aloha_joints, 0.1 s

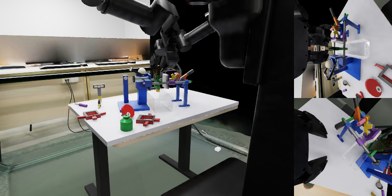R joints 88 -157 -57 -58 -41 -8 69, 474 -103 67, -34 29 -90, 86 49 -16, 76. L joints -99 62 -120 -151 -71 -4 -67, 362 84 209, 66 -26 -71, 36 93 0, 18. Camera -407 690 313, 79 -55 -26, -57 -82 0
[-1.735, 1.083, -2.102, -2.634, -1.232, -0.062, -1.167, 0.22, 1.543, -2.748, -0.988, -1.015, -0.716, -0.133, 1.201, 0.92]

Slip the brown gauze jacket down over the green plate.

[-1.715, 1.087, -2.117, -2.639, -1.263, -0.050, -1.171, 0.00, 1.543, -2.748, -0.988, -1.015, -0.716, -0.133, 1.201, 0.92]
